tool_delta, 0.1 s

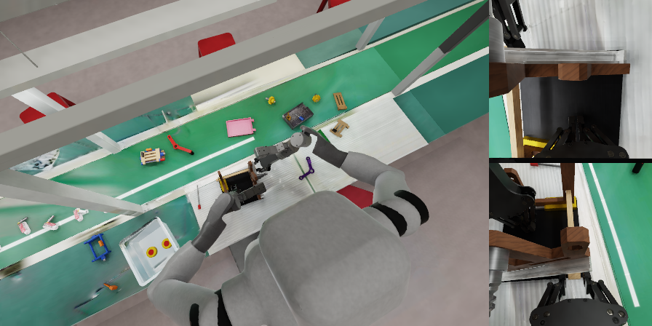R 53 958 274, -68 70 -22, -31 0 95, 26. L -20 993 162, 16 93 33, 38 25 -89, 4. Camera 1014, 0 96 29, 100 0 0

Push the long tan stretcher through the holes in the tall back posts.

R497506475500499500485 L505499478504504499519
